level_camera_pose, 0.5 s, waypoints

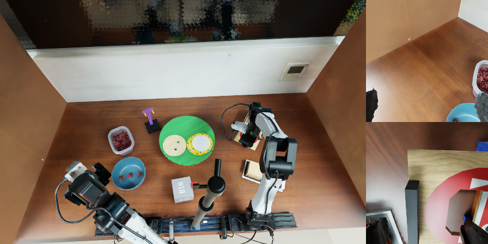R 320 927 492, 0 100 1, 52 -1 85, 61. L -363 673 222, -70 45 55, 62 -1 79, 90. Camera 1012, -1 83 55, 100 2 0
R580732373500600501552499585061 L409668306430545555562499579090

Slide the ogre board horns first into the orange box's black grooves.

R581731374502600503552497585062 L409668306430545555561499579090
